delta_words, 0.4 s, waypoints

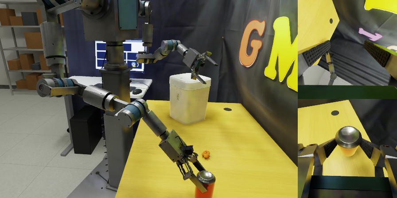R 200 526 577, 65 72 -25, -38 1 -93, 64. L 291 221 935, 34 30 -89, 40 -90 -15, 93. Base. Camera 620, 0 34 94, 100 0 0

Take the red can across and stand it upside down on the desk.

R down 4 tipaway 0 close 42 L right 0 tipaway 0 open 1
